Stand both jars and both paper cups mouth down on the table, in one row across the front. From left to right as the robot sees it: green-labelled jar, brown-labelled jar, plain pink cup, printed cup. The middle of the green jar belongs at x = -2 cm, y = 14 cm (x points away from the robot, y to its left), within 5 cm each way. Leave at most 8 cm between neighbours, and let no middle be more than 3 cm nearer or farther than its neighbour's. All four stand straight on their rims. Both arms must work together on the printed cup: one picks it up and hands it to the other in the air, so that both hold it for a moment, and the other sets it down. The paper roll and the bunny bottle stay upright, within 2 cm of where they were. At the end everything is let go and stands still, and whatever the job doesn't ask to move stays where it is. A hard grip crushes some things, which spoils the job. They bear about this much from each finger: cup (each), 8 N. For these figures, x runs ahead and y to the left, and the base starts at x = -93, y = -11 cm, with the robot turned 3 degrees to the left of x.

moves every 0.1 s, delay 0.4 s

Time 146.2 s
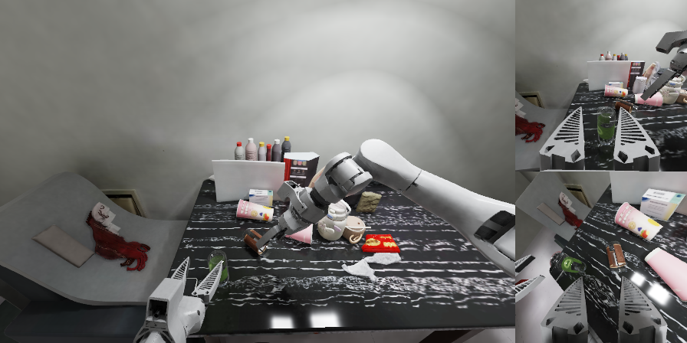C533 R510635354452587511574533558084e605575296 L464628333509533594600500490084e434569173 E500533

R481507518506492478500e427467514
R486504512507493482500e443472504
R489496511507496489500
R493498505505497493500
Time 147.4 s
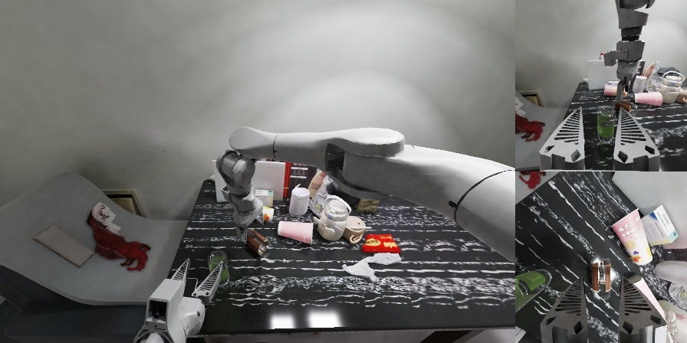C533 R496648374512597519568477570084e549551320 L464629332510534594599500490084e434569173 E500533

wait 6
R501505501500499500500
R501511502e504492503
R503525502499498501500e501498501
R500527510
R503532506
R503532501
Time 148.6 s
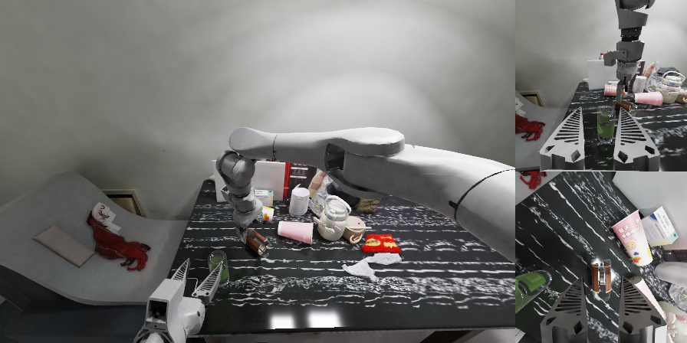C533 R497650374512597519567478571084e549551320 L464629332510534594599500490084e434569173 E500533

R501523500
R501515500
R500508499500500500495e497499500
R500504499500500500495e499497501
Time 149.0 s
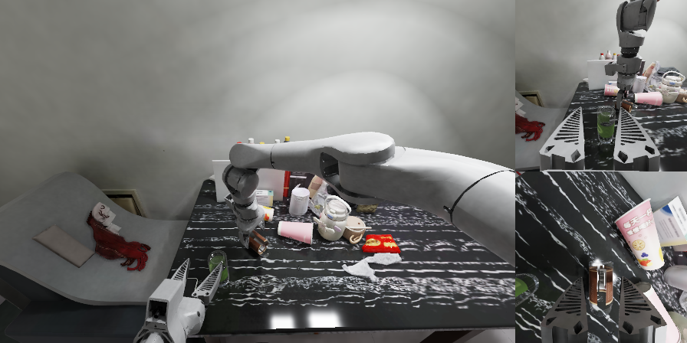C533 R498660377511597520566478572084e548553319 L464629332510534594599500490084e434569173 E500533

R497498501500500500493
R499499501500500500493
R501500501500500500493
R501500500500500500493
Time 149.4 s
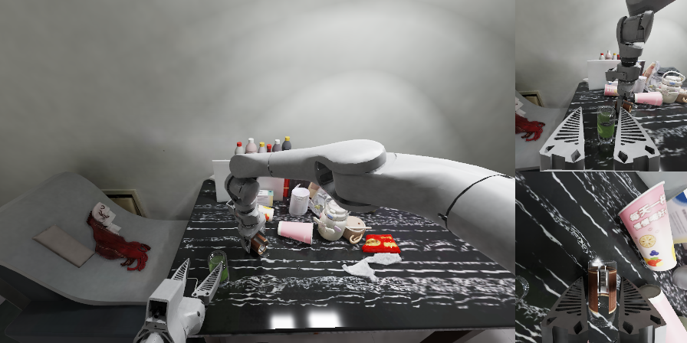C533 R499666377511597519566478572083e546556318 L464629332510534594599500490084e434569173 E500533

R500500501500500500493
R500500501500500500493
R501500501500500500493
R501500500500500500493
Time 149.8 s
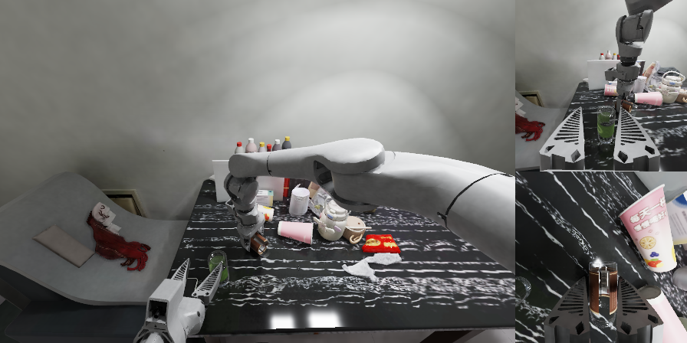C533 R498666377511598519566479572071e546555318 L464629332510534594599500490084e434569173 E500533

R501500500500500500495
R500500500500500500495
R500500500500500500507
hold
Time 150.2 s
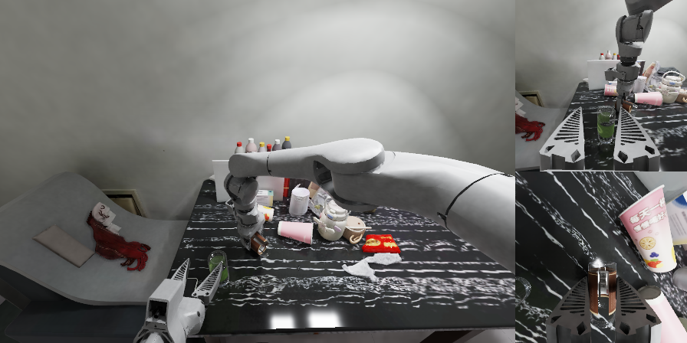C533 R498666377511598519566479572064e546555318 L464629332510534594599500490084e434569173 E500533

hold
hold
R500498500501500501500
R499495500
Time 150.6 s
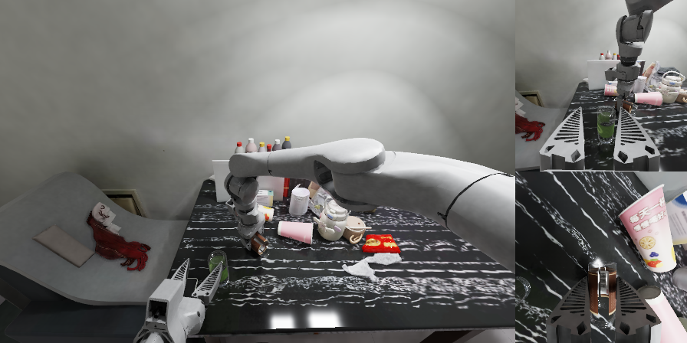C533 R498666377511598519566479572064e546555318 L464629332510534594599500490084e434569173 E500533

R498489499502499505500
R497484499503499508500e544486512
R501481500504499512500
R501477501506499514500
R501475499508499516500
